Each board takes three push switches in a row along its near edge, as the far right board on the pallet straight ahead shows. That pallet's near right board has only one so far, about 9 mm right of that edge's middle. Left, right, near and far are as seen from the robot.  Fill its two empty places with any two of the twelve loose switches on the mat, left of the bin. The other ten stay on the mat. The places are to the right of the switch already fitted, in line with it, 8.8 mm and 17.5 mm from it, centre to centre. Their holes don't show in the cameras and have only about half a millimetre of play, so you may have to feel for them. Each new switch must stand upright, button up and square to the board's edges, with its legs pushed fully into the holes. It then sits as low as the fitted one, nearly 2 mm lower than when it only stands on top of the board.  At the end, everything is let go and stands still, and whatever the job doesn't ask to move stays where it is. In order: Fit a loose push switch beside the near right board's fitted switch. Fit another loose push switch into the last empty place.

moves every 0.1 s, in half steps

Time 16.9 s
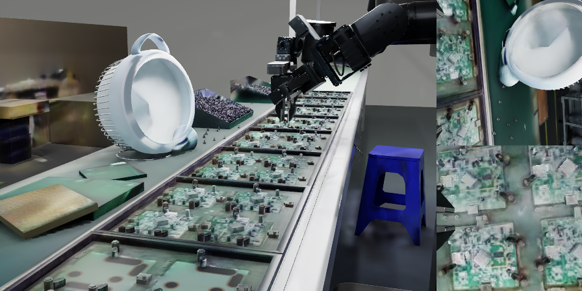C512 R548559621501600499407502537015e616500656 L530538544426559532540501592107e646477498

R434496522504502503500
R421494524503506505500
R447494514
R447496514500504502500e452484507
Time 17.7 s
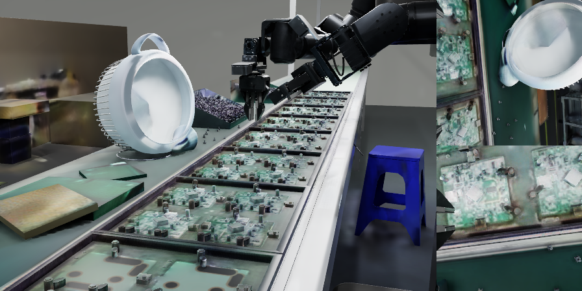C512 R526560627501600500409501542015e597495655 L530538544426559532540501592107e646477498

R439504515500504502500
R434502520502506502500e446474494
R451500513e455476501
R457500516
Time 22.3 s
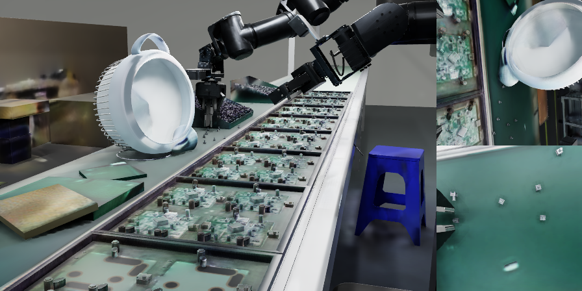C512 R493566636498600493410501544015e569475647 L530538544426559532540501592107e646477498

R498514502502504500500e483484489
R493502505e492490497
R495498503
hold
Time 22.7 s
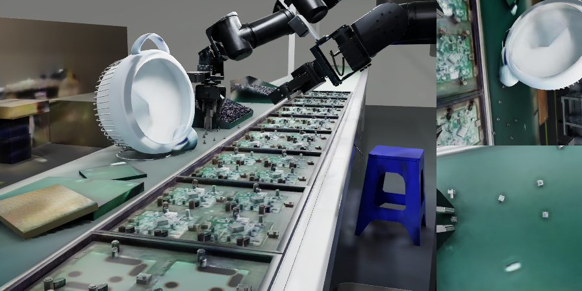C512 R493568637497600494411500545015e567474646 L530538544426559532540501592107e646477498

hold
hold
R498500498500500500485
R498500500500500500485
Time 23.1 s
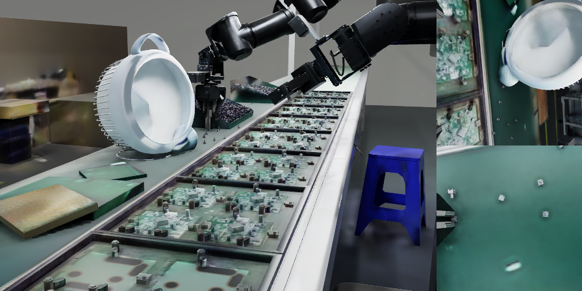C512 R492568637497600494411500545004e567473646 L530538544426559532540501592107e646477498

R500500498500500500493
hold
hold
hold
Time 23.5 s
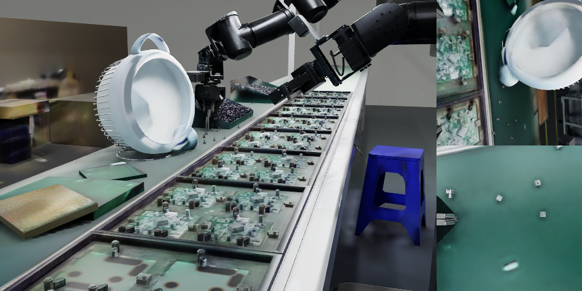C512 R492567636497600494411500545002e567473646 L530538544426559532540501592107e646477498

R502494502
R500488502
R500476500
R500466500
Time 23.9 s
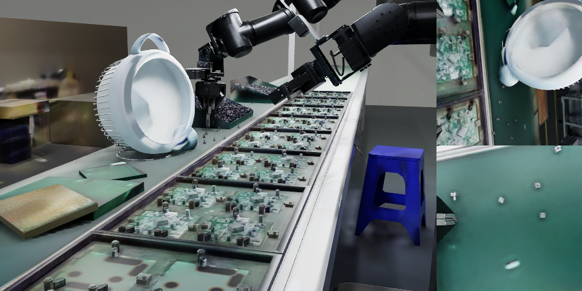C512 R493564636498600494411501546002e568474648 L530538544426559532540501592107e646477498

R498476502
R498490502
hold
hold
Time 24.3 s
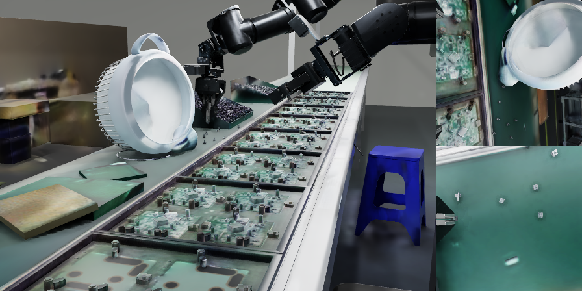C512 R492562636497600494411500545002e569474651 L530538544426559532540501592107e646477498

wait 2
R519496495
R540492490500498500499
R563494485
R573496485
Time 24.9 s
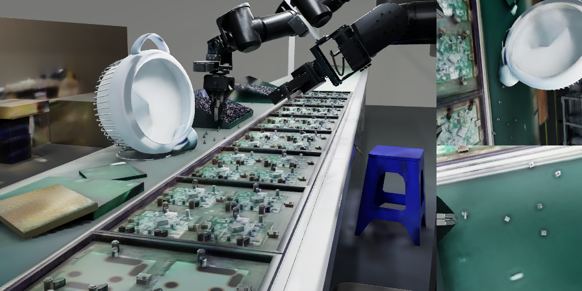C512 R501560634497600494411500545002e574477658 L530538544426559532540501592107e646477498

R563500485
R563500483
R569498482
R574500481498502500499
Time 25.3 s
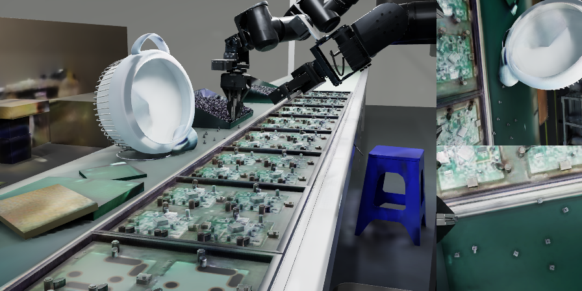C512 R514559631497600494411500545002e582481666 L530538544426559532540501592107e646477498

R573502483
R574502481498504500499
R571502483500504498499
R574502481500504498499
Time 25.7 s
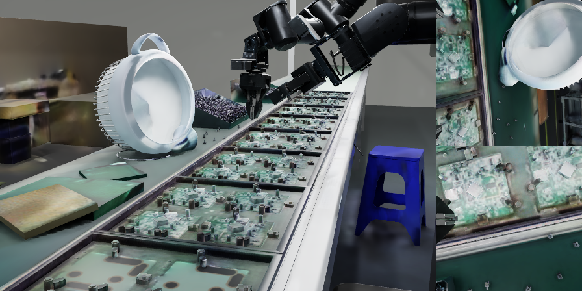C512 R528558628497600494413500548002e590485669 L530538544426559532540501592107e646477498

R574502481500504500499
R572504481498504500499
R574504481
R576504481498502498499
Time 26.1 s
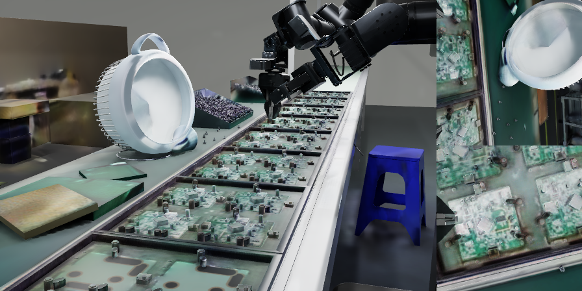C512 R541557626495600495414499551002e599488671 L530538544426559532540501592107e646477498

R574506481
R585516475499498496499
R583512474499494496499
R580512478497492495499
